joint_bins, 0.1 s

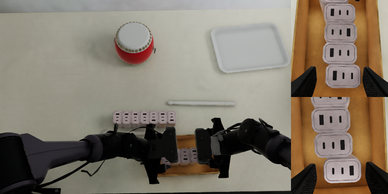R joints 8 87 -27 36 35 -109, 175 -181 64, 0 33 -94, 100 8 2, 59. L joints -63 104 -49 -55 14 76, 155 -59 65, 6 -55 -83, -100 -10 0, 58. Camera 17 -13 858, 38 3 -93, 5 -100 -1

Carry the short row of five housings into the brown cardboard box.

126 119 122 120 141 138 152 129 119 124 153 140 101 153
